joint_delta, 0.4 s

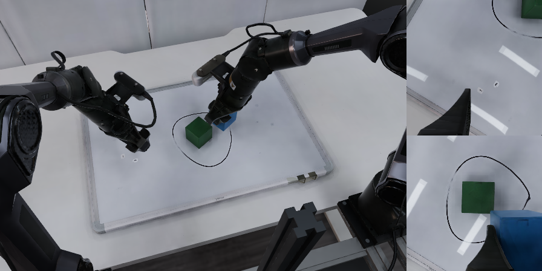R joints 40 103 -61 -10 34 16, 305 -71 125, 26 17 -95, 52 -85 -1, 49. L joints -18 98 -52 -21 36 56, 307 156 130, 17 -28 -94, -85 -53 1, 98. Camera -193 132 774, 56 -17 -81, -30 -96 0

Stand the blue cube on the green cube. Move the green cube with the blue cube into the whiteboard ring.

R523518469485511533485 L531487512495516530501
